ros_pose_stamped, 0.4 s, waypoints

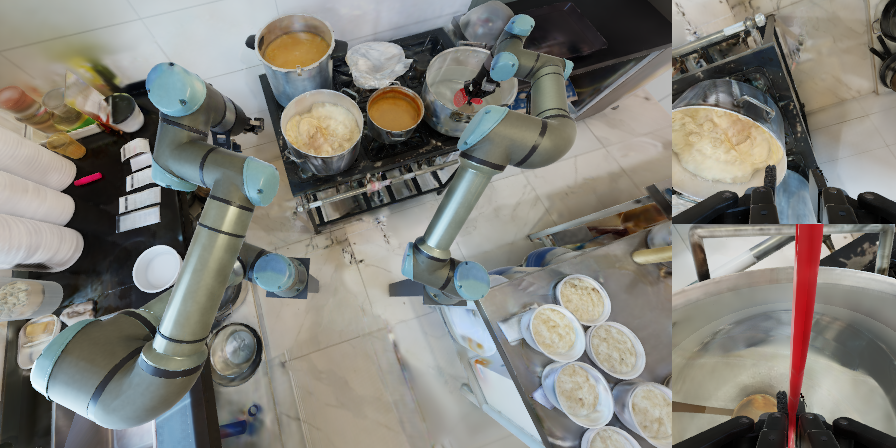R 791 -449 103, 1 2 -100, 20 98 2, 6. L 373 366 409, 47 2 -88, 0 100 2, 27. Camera -70 92 971, 29 3 -96, 4 -100 -2
right_pose: {position: {x: 0.7906, y: -0.4487, z: 0.1031}, orientation: {x: 0.101, y: 0.995, z: 0.009, w: 0.004}}
right_gripper: {position: 0.0062}
left_pose: {position: {x: 0.3725, y: 0.3658, z: 0.4093}, orientation: {x: 0.000, y: 0.970, z: 0.008, w: 0.242}}
left_gripper: {position: 0.0274}

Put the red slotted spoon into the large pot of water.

right_pose: {position: {x: 0.7854, y: -0.4479, z: 0.0672}, orientation: {x: 0.101, y: 0.995, z: 0.006, w: -0.014}}
right_gripper: {position: 0.0002}
left_pose: {position: {x: 0.3726, y: 0.3657, z: 0.4097}, orientation: {x: 0.000, y: 0.970, z: 0.008, w: 0.242}}
left_gripper: {position: 0.0270}
